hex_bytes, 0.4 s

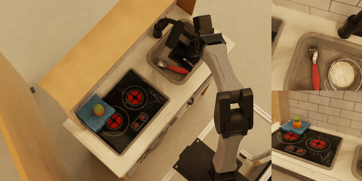R 175 1352 532, -47 86 22, 41 -1 91, 66. Camera 1481, 0 96 29, 100 0 0

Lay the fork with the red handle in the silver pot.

7F57F781180A8017FD1BD
